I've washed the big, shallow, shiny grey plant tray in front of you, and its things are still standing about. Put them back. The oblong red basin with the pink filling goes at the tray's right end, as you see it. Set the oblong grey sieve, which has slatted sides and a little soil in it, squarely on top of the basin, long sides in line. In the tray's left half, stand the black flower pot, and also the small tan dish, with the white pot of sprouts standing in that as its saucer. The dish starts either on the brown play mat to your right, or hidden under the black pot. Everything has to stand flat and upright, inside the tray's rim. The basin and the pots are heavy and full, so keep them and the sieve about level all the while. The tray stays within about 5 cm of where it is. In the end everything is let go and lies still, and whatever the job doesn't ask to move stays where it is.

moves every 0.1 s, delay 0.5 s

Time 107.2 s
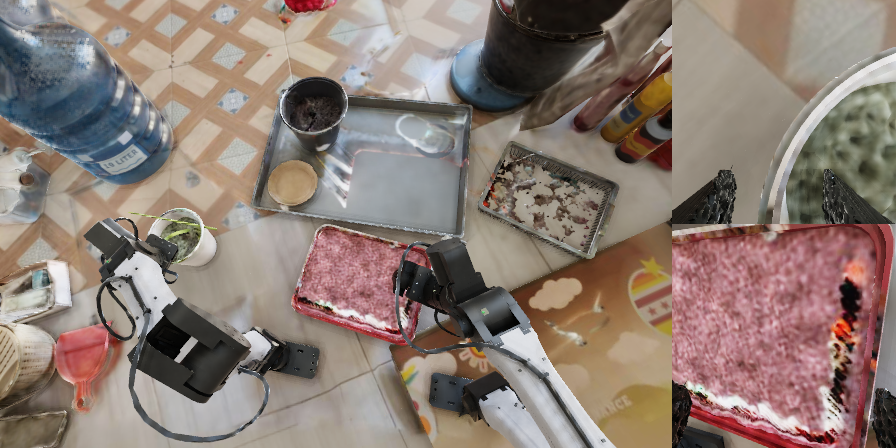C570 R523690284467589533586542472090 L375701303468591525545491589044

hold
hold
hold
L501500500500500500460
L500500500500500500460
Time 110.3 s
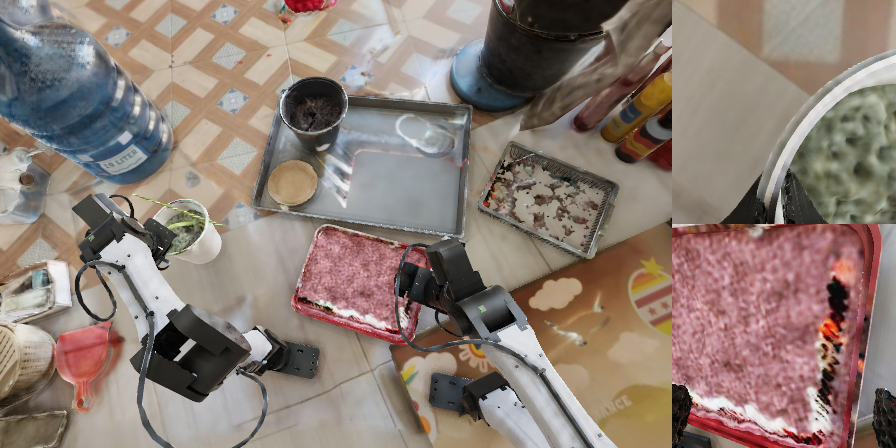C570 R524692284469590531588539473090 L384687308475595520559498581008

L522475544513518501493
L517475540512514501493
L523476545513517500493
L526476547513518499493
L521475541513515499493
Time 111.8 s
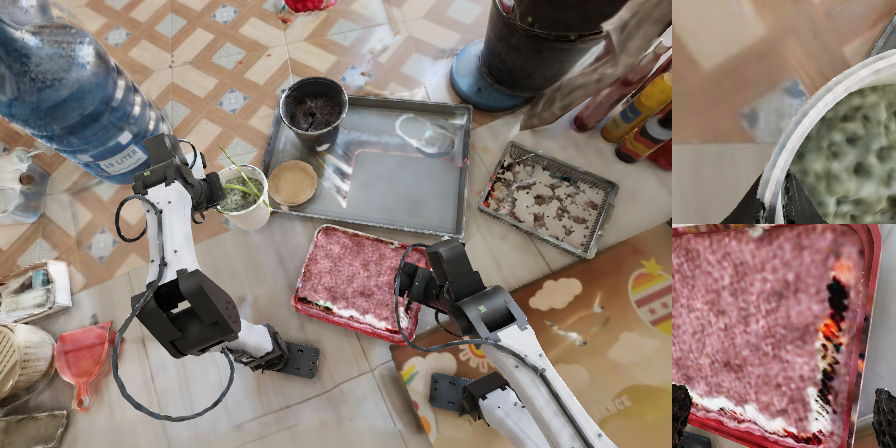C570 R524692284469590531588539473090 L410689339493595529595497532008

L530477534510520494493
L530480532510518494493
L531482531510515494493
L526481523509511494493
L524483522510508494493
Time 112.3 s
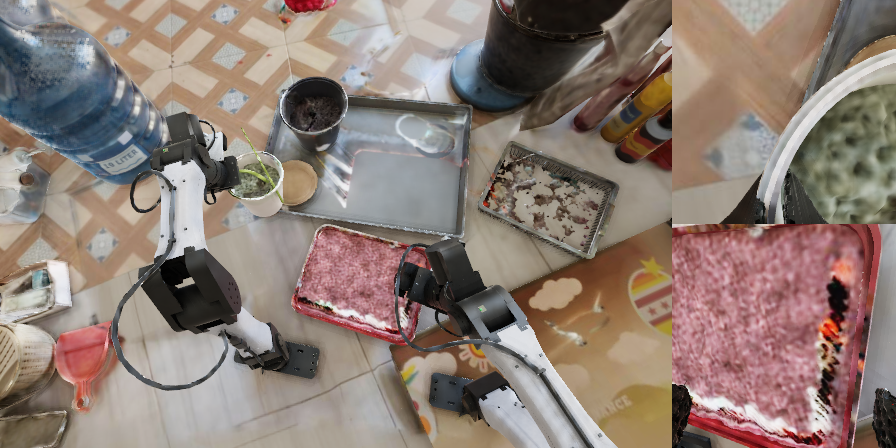C570 R524692284469590531588539473090 L419689351499595531599496514008

L521483521510505494493
L520485521511504494493
L520487522511503494493
L517487522511502494493
L515490521510501494493
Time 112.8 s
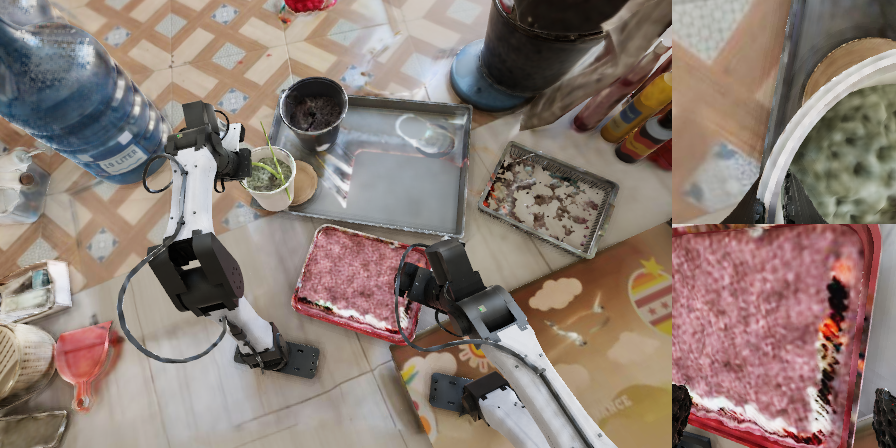C570 R524692284469590531588539473090 L425692356504595530600496499008

L514492518509501494493
L514494517509500494493
L513494516509500494493
L512491516509500494493
L511488516509500494493
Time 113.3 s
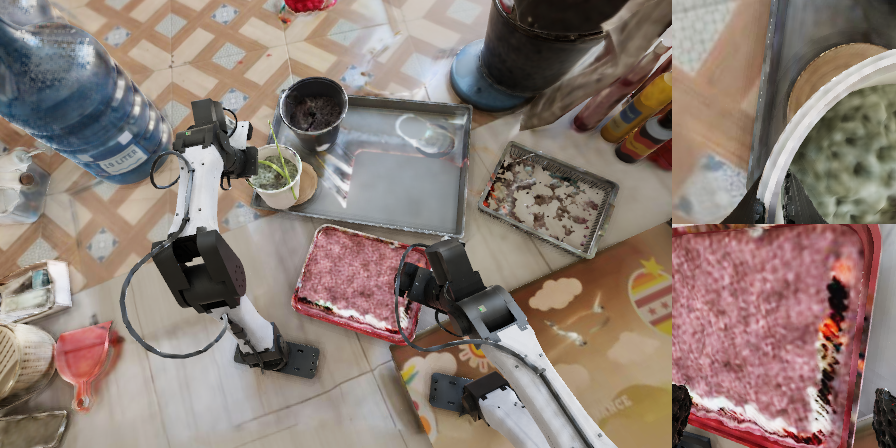C570 R524692284469590531588539473090 L429693359505595531600496496008

L511488516509501494493
L511488515509501494493
L511488514508501494493
L511488514508501494493
L510488513508501494493
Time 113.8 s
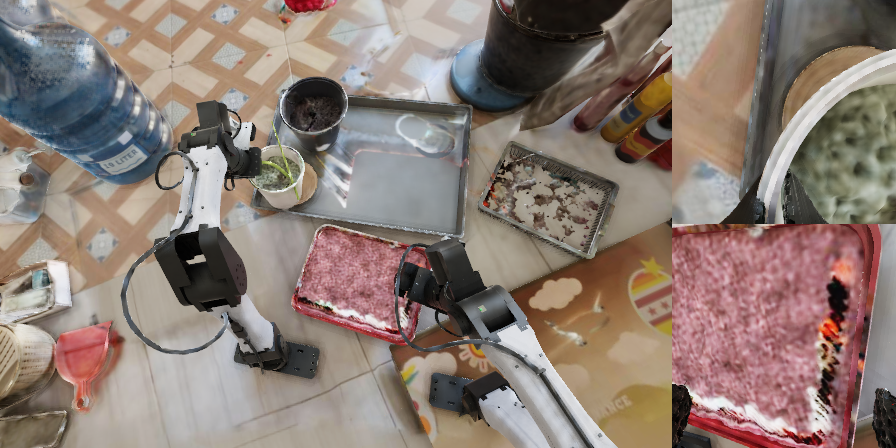C570 R524692284469590531588539473090 L430695359505595532600496497008

L509489510507501495493
L507491507505501496493
L504493503503501498493
L502494501
L500495500
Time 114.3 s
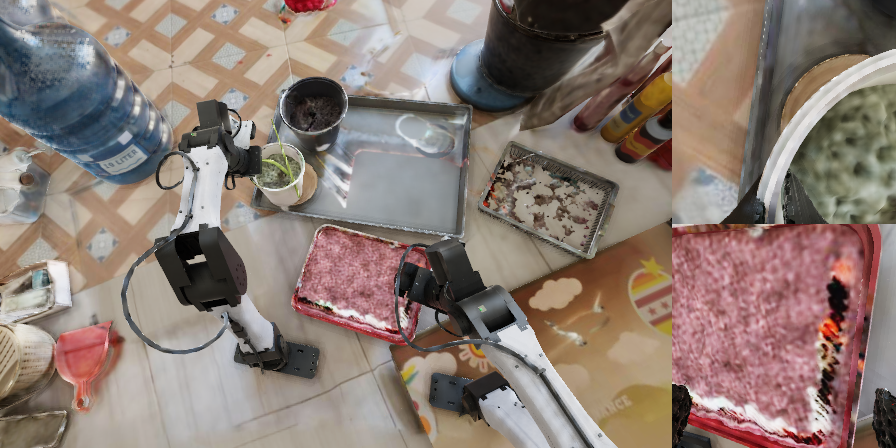C570 R524692284469590531588539473090 L431694361507594535600494497008

L499495499
L499495499
L502499501
L504503503
L505506504
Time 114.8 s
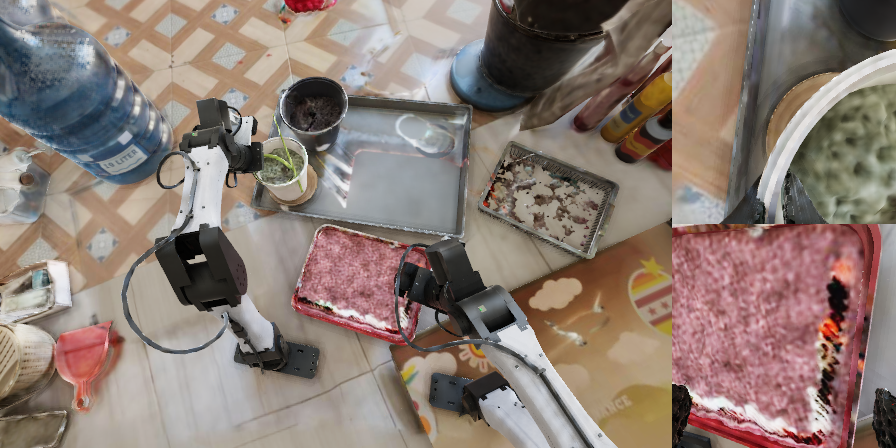C570 R524692284469590531588539473090 L432693363510592538599491496008

L504509504
L502510504
L500511503
L499512503
L499513502
L499511502
L498509502
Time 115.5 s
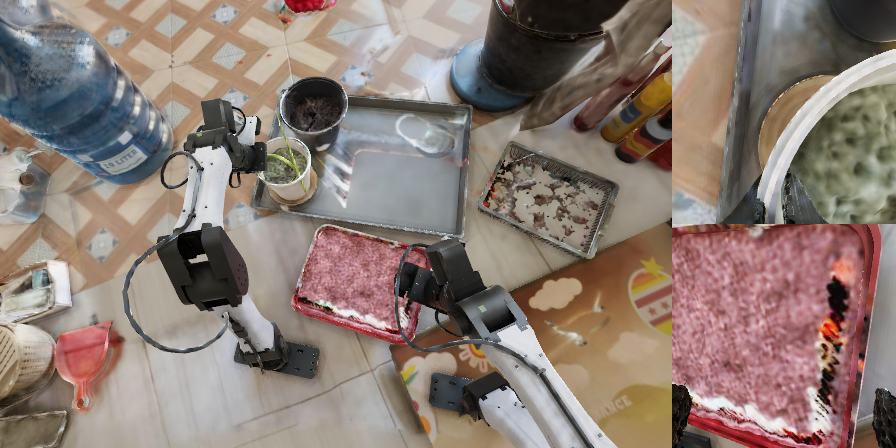C570 R524692284469590531588539473090 L434694364511592538599490495008

L498508502
L498508502
L498508501499499501529
L498507501499499501529
L496508500498499502520
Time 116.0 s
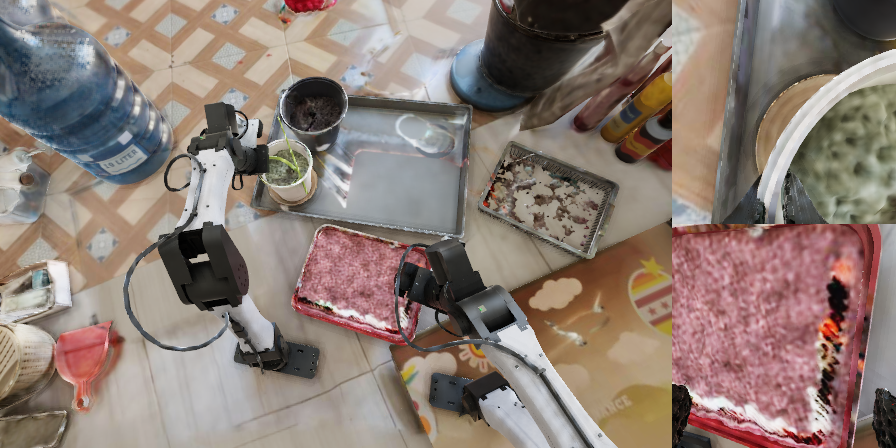C570 R524692284469590531588539473090 L435697364511592539599490495008

L495510495496499503500
L495511493495499503500
L495511493495499503500
L495511493495499503500
L495510493495499503500
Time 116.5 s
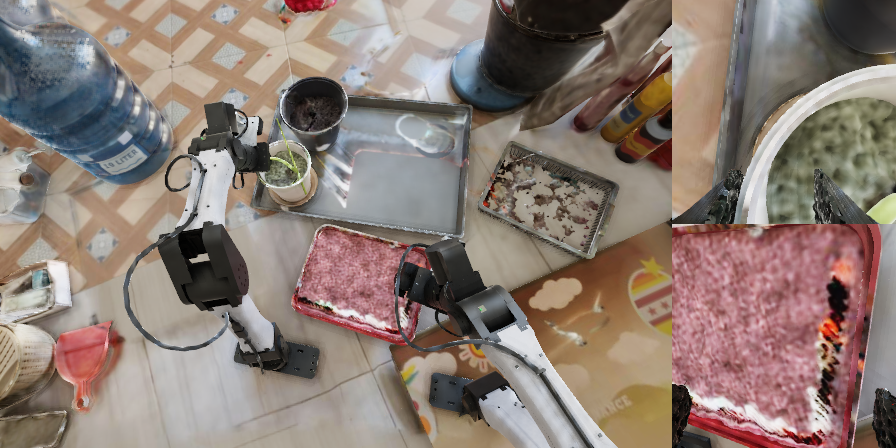C570 R524692284469590531588539473090 L436696366513590542599488494036

L496510494495499503500
L497510494496500502500
L499509495496500501500
L500508496497500500500
L500507497
L501506498
L501506499
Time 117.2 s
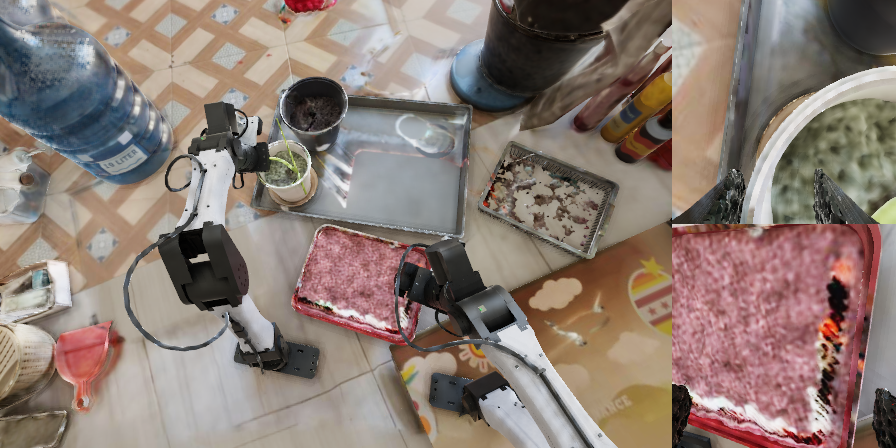C570 R524692284469590531588539473090 L435696366511590541599490496036

L500504499
L500502499
hold
hold
hold
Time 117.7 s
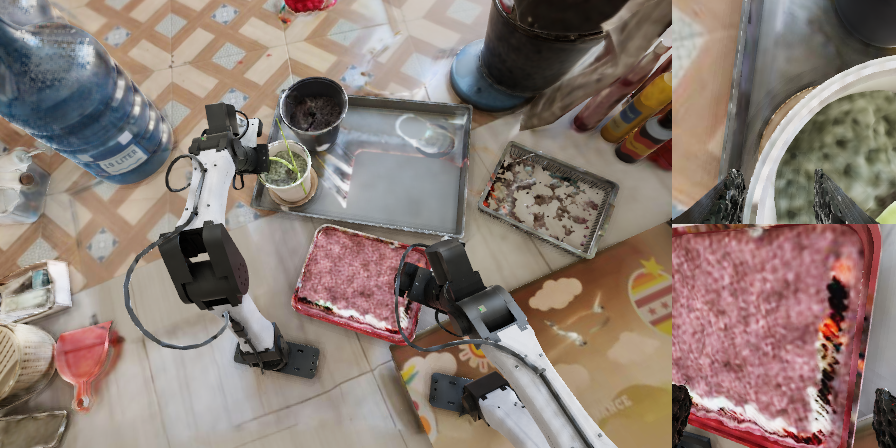C570 R524692284469590531588539473090 L434698365510591539599490496036

hold
L499490501
L498481501
L496466499
L494452500
L493439492
L492431482
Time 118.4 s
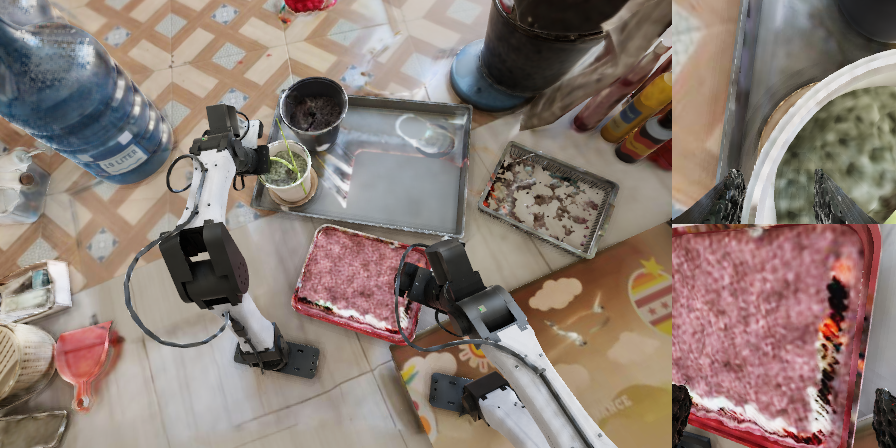C570 R524692284469590531588539473090 L435698364511592538599490496036

L500447468499502498509
L509463458498504496509
L518477452497506495505
L524488452497507493510
L528493456498507492510
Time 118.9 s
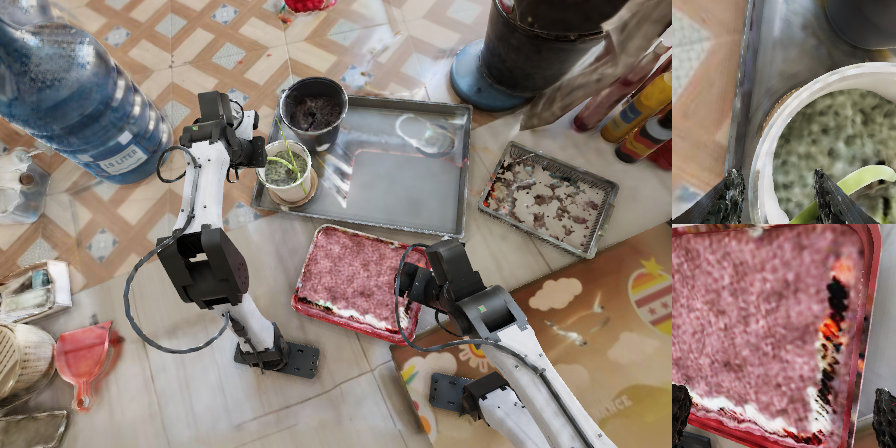C570 R524692284469590531588539473090 L434686364510592537599491495036

L530496458499507492506
L525491472501506493500
L525491473502506493510
L525492472502506492509
L529497464501507492505
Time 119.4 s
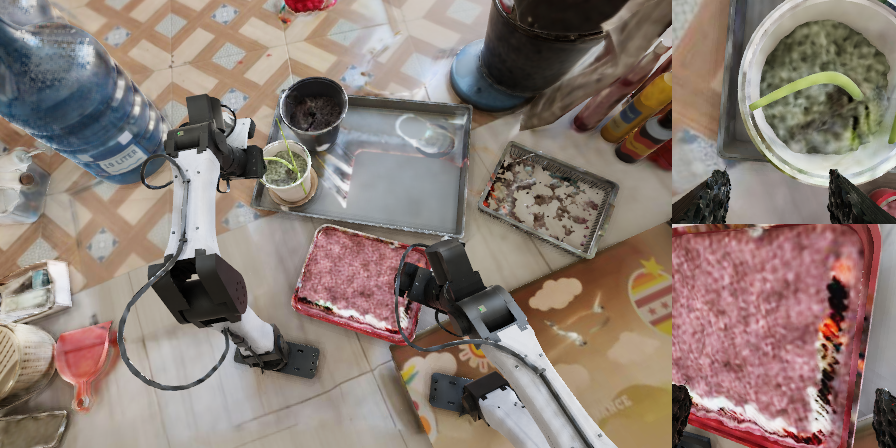C570 R524692284469590531588539473090 L437682348514595529599487493054

L523491476503506493500
L524491476503506492510
L525493474503506492510
L529498465501507491505
L524493476503506492500
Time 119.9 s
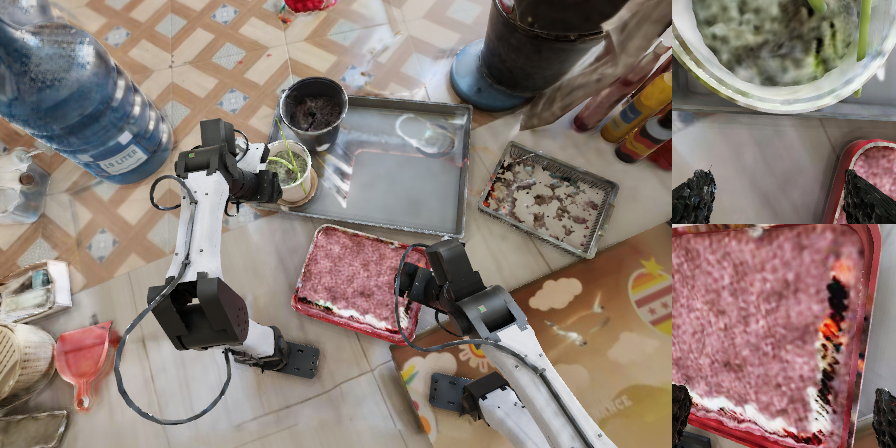C570 R524692284469590531588539473090 L445687334521595521597481488063

L524493478503506492510
L525496474502506492510
L529500467500506491505
L524495476502505492500
L522493481503503492508
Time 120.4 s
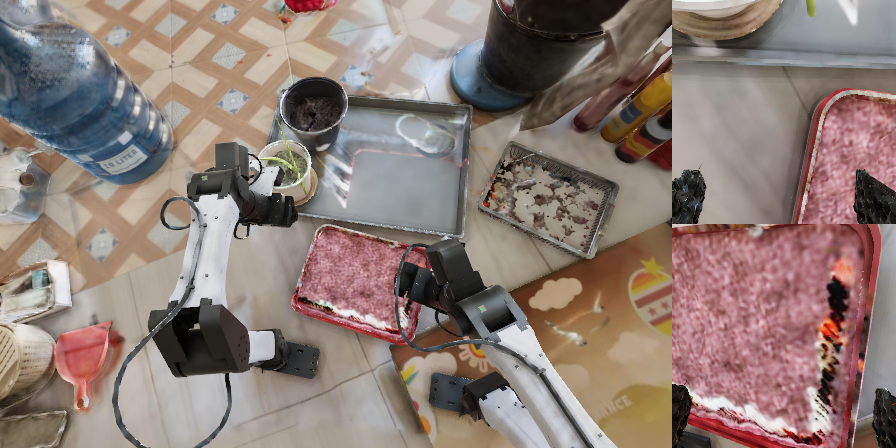C570 R524692284469590531588539473090 L453690322528595515595475483073

L520494482502503492508
L520496481502502492505
L519494484502502492500
L517493488502501492500
L515492492503500493500
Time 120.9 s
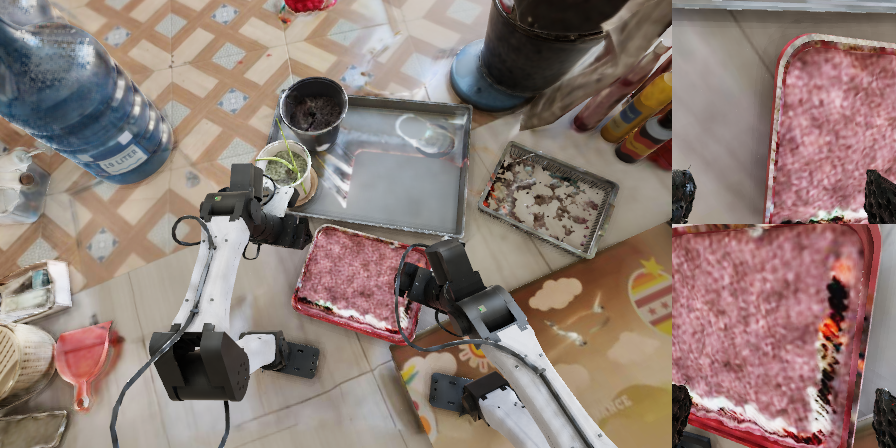C570 R524692284469590531588539473090 L460693311533594509593470477086

L513492494503500493500
L512491495503500493500
L512491495504500493500
L513492495503500493500
L513492494503500494500
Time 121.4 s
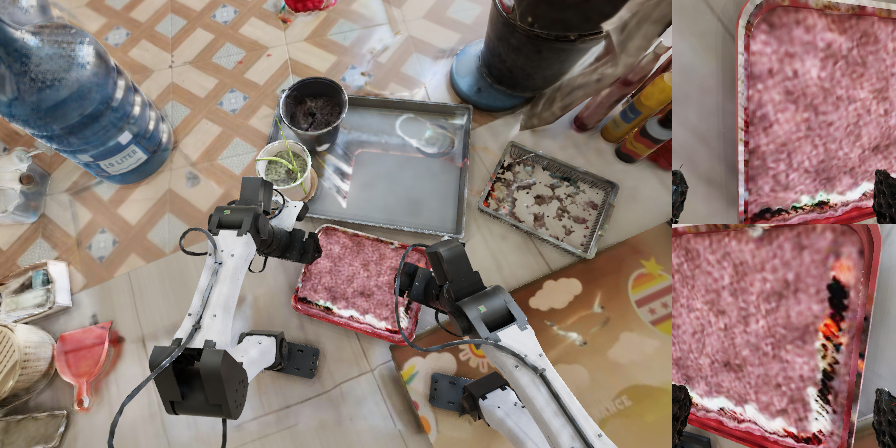C570 R524692284469590531588539473090 L464695304536593504591466474090

L512491497504500494500
L510490499504499494500
L508489501504499494500
L508489502504499494500
L507490502504499495500
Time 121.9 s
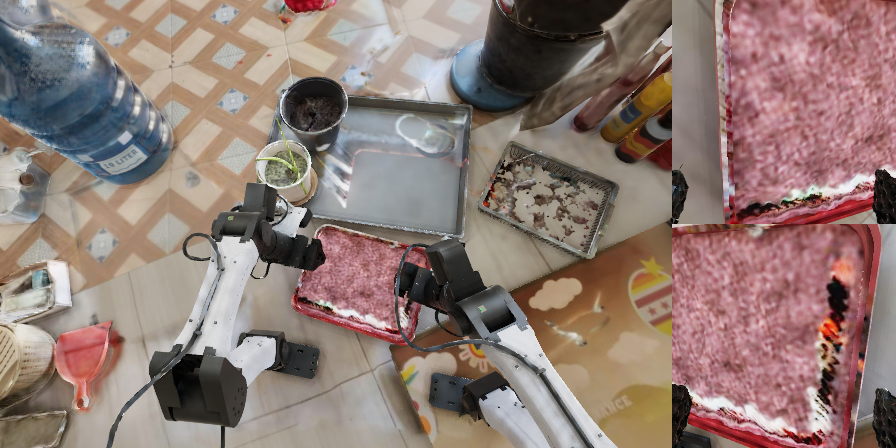C570 R524692284469590531588539473090 L466696301538593502590464473090

L507490502504499495500
L506491502504499496500
L505494502502499497500
L503497501
hold
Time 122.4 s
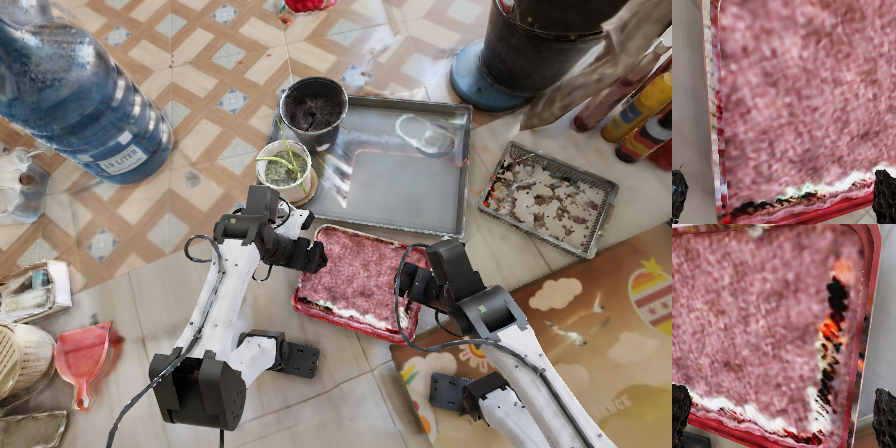C570 R524692284469590531588539473090 L467696300539592502589463473090

hold
hold
hold
R500508500 L500508501
R500515499 L500515501
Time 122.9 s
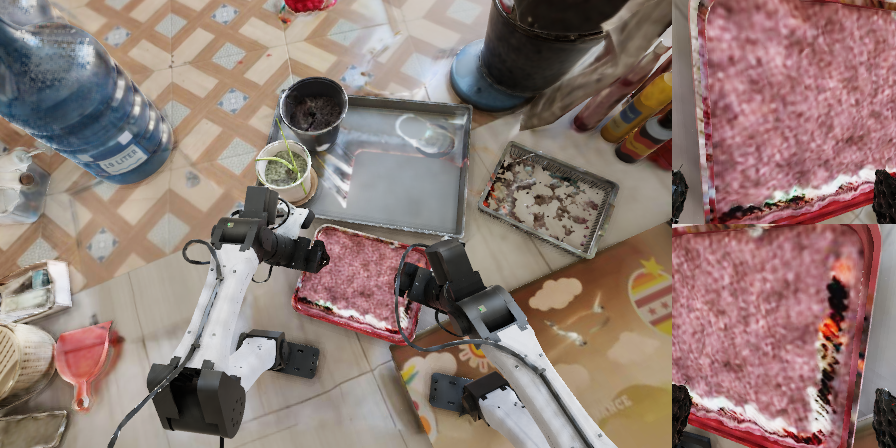C570 R524692284469590531588539473090 L469694300542590505588461473090

R499529499 L500528500
R498537501 L501536500
R497526505503501501500 L501528502
R494522509504501502500 L502526504
R491518512505501503500 L502524506
R492519510505501502500 L502524503
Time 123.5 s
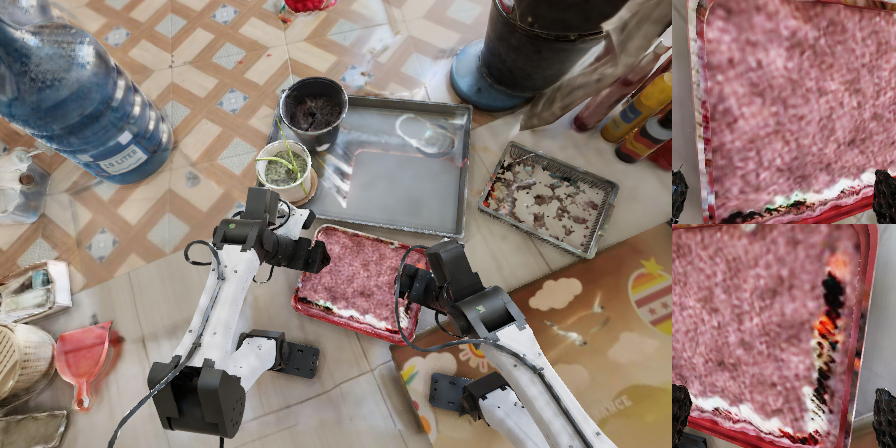C570 R525696282470591528588538472090 L469697300542590505588460473090

R492517508504501502500 L502522502
R492513510505501502500 L503519503
R493512510504501502500 L502518502
R494511508504501501500 L501517501
R494509507504501501500 L500515501
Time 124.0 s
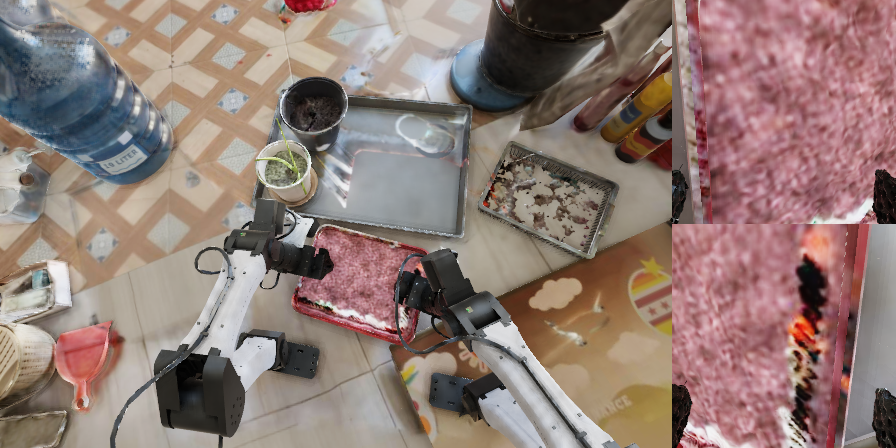C570 R524708281471592527588537471090 L470707299543590505588460473090

R494508507504500501500 L501514500
R496509507503501500500 L501514500
R496510506 L500515499
R497508505 L500513499
R498505505503501500500 L499510498
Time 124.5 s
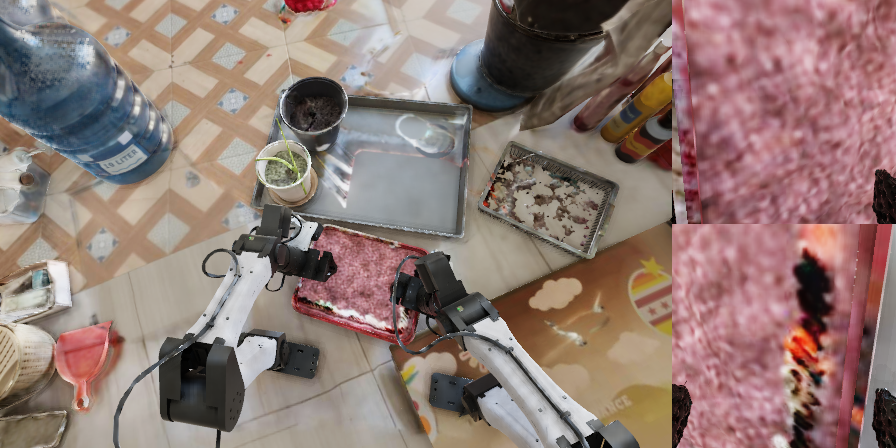C570 R522712282470591528588538471090 L471712299543590506587460472090

R499503505503501500500 L498508499
R499502504 L498507498
R500503503 L498507498
R500503503 L498507497
R500502502 L498506498
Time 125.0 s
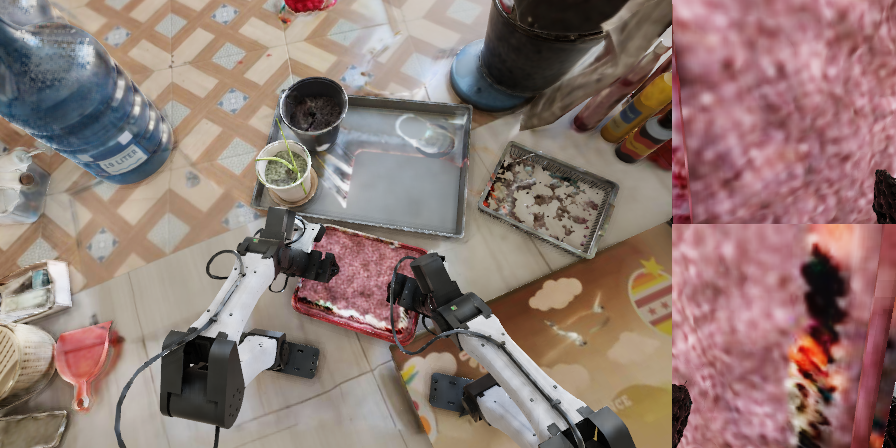C570 R521715283469591528588538471090 L472715300543590507587460472090

R500501502 L498504499
L498502500
L498501500
L498501500
L498501500
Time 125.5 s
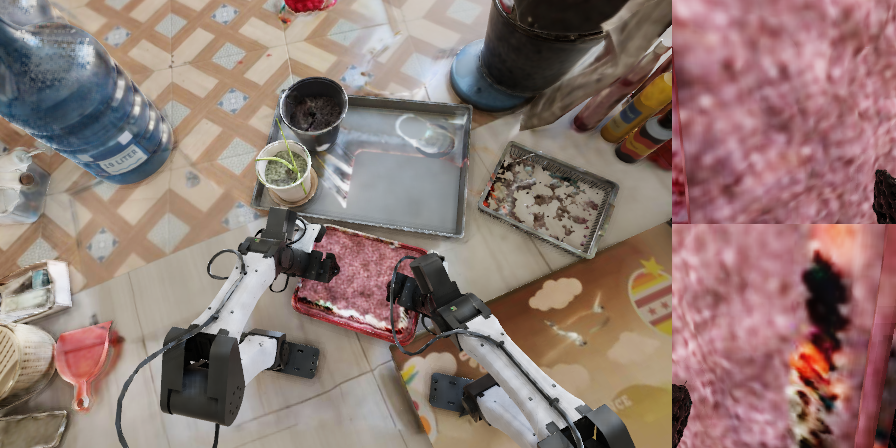C570 R521716284470591530588539472090 L472716299543590506588460473090

L498501500
hold
hold
hold
hold
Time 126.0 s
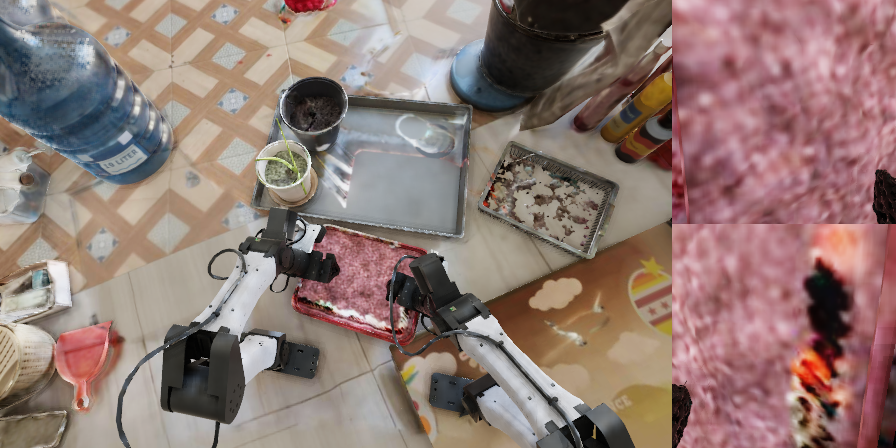C570 R521716284470590531588539472090 L472716299543590506588460473090

R497497501500500501500 L503498499500501499500
R493493503501499502500 L506495498
R492490505 L506493498500501498500
R492487506502499503500 L506490499
R491484508503499503500 L506488500501500497500
R490481510504499504500 L507485501501501496500
R491482509504499504500 L507485502502501496500
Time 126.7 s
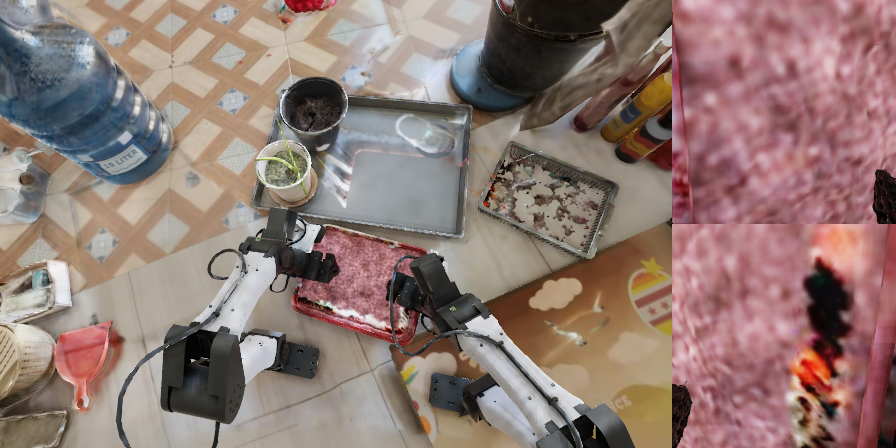C570 R521716284470590531588539472090 L472717299542591505588461473090

R491482509503499504500 L507485502502501496500
R491482509503499504500 L507485502502501496500
R492482509503500504500 L507485502502501496500
R492483509504500504500 L507485502502501496500
R492483509504500504500 L507486502501501496500
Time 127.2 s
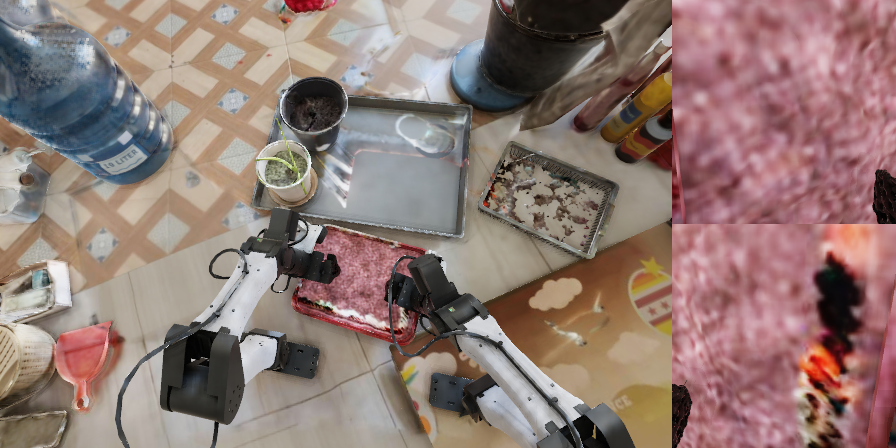C570 R520715284469590531588539472090 L472717299542591505588461473090

R492484509504499504500 L507489501501501496500
R492485509504499504500 L507492501501501495500
R491487508504499504500 L507493501501501495500
R491489508505499504500 L507494501501501495500
R491490508505499504500 L507494501501501496500
R491490508505498504500 L507494501501501496500
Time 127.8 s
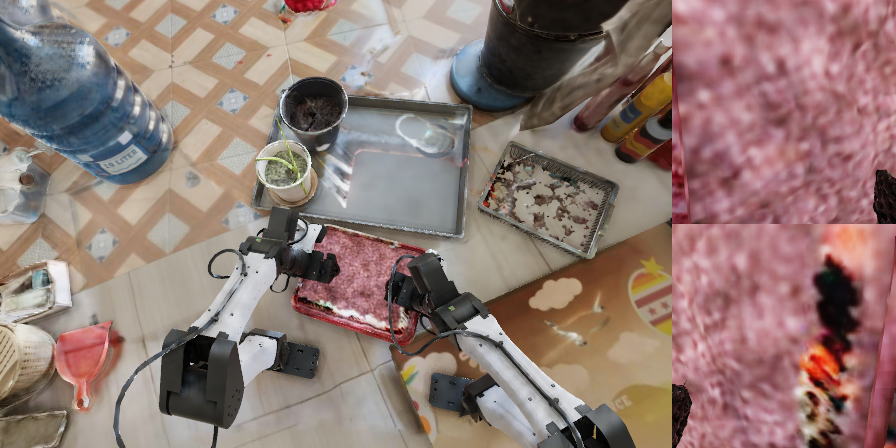C570 R520714284470591530588538471090 L472715299541591506588462472091

R491491508504498504500 L507495501501501496500
R491491508504498504500 L507495501501501496500
R483486514506497505500 L511494501502502497500
R474481520508496506500 L516494501504503498500
R468477525510496506500 L519493502505504499500
